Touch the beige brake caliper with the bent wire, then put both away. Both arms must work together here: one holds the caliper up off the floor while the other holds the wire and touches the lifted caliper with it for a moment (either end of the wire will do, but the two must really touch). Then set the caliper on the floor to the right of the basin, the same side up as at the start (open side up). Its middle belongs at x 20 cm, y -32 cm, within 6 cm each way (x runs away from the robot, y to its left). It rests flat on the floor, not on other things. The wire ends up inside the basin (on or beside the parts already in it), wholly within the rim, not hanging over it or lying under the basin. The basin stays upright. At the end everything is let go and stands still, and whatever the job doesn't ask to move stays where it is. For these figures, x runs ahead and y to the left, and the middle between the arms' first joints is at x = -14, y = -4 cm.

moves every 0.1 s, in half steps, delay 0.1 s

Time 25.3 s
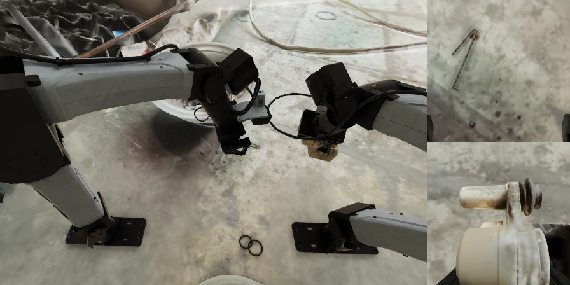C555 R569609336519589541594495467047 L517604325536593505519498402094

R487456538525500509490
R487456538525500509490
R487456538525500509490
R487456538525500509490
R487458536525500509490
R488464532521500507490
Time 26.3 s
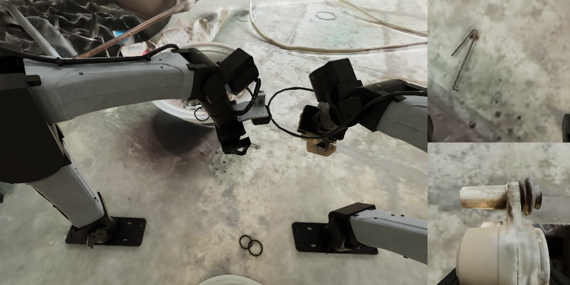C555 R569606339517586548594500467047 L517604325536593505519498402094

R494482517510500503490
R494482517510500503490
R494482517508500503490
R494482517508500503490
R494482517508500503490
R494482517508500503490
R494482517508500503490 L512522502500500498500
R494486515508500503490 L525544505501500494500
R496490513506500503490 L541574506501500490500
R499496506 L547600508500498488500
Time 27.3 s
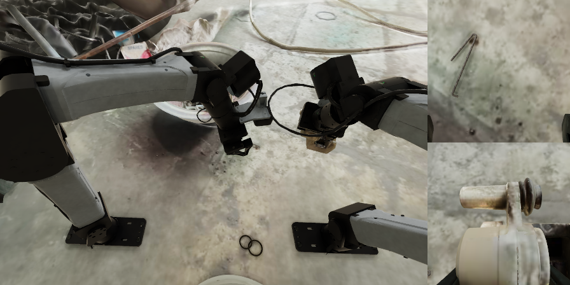C555 R568604340516585550594502467047 L519607325537593505518498402094

R499498504 L542602508500496488500
R496498503 L534592510503496490500
R496498503 L521568523505496489500
R498498502 L515552534505496489500
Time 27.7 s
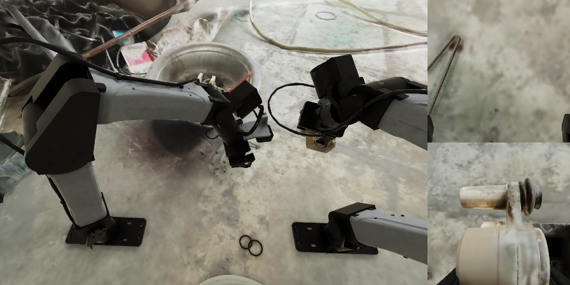C555 R568604340516585550594502467047 L523623325538592503517497401094

R498498502 L502536546503496492500
R496498503 L493526555501496494500
R496498503 L485522555
R496498503 L490520548
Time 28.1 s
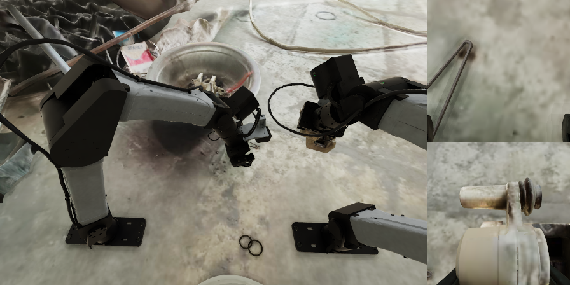C555 R568604340516585550594502467047 L524630331541591504518497402094

L498510531
R498498502 L502502518
L504498512
L502496512
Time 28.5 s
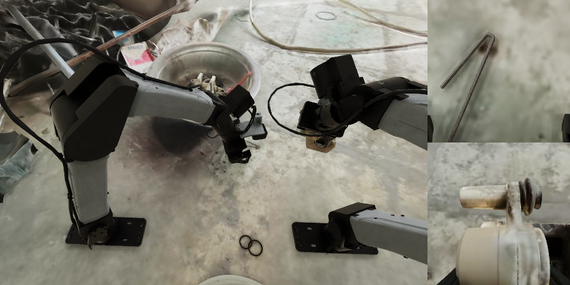C555 R568604340516585550594502467047 L523632334541591504518496402094

R496498503 L499498510
R496498503 L499498510
R496498503 L499500508
L497500508
L497500508
L497500508
L497500508
L497500508
L497500508
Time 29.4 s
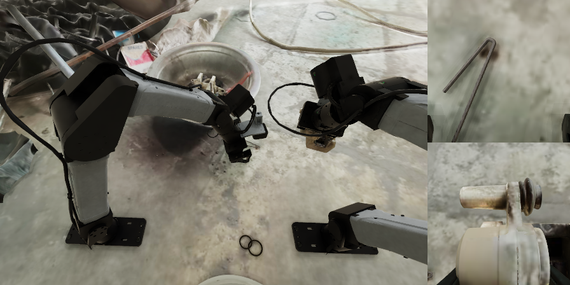C555 R568604341516585551594502467047 L524632334542591505517497402094

L497500506
L499500504
hold
hold
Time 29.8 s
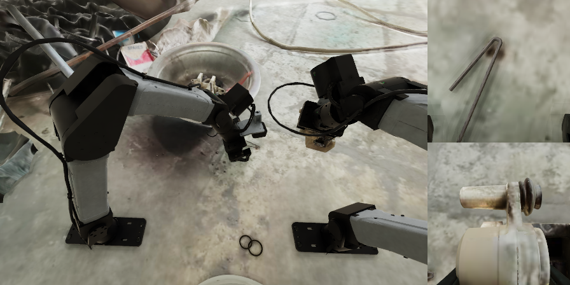C555 R568604341515585551594503467047 L523631335542590505518497402094

hold
L500514500
L500526500
L500524498500500502460
L495520497498500502460
L493512493498500502460
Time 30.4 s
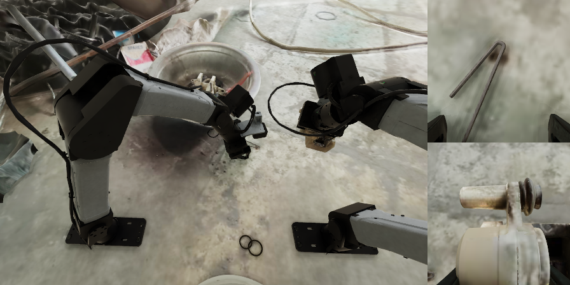C555 R568604341515585551594503467047 L524633336543590506518498402064

L493510493498500502460
L493510493498500502460
L491512493498500502476
L491512491498500502481
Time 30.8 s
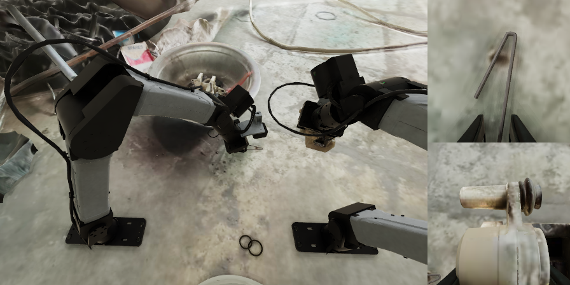C555 R568604341515585551594503467047 L524633336543590506518498402020

L491512491498500502481
L491512491499500504481
L494492473
L500474454
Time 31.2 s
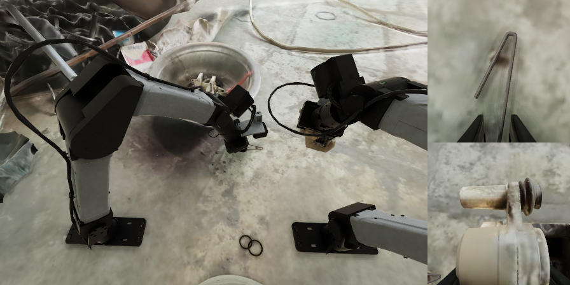C555 R568604341515585551594503467047 L525633336544590506518498402020

L500430439498504500490
L499386434499510494490
L492350455500516484500
L487336480499524478500
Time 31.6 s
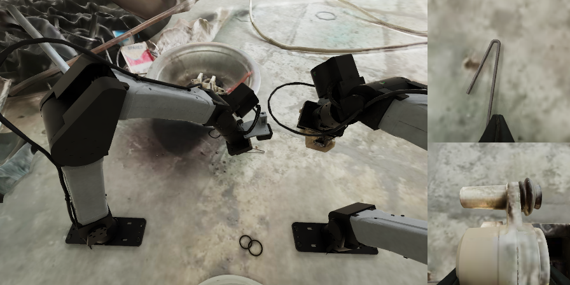C555 R568604341515585551594503467047 L526624330545589504514498401000

L498358516499530476500
L506388544497532476500
L521434564495534480500
L534478572492536485500
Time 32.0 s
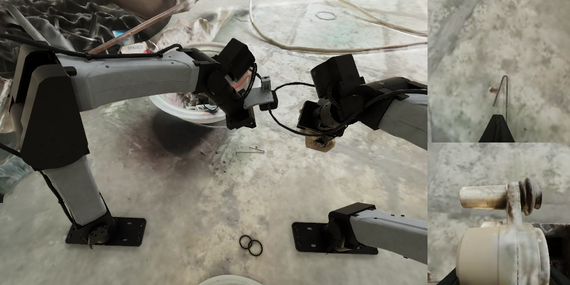C555 R568604341515585551594503467047 L528600337560580502503500400000

L541510561490534489500
L539514547490532489500
L542506514491524493500
L550498493493518495500
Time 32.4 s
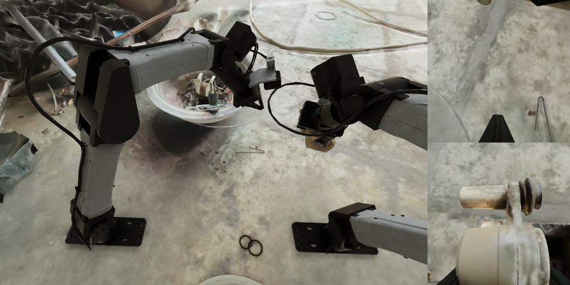C555 R568604341515585551594503467047 L535599353565575493490500401000

L549502473492512499500
L551510463492508501500
L537512461492506503500
L520512467490502503500
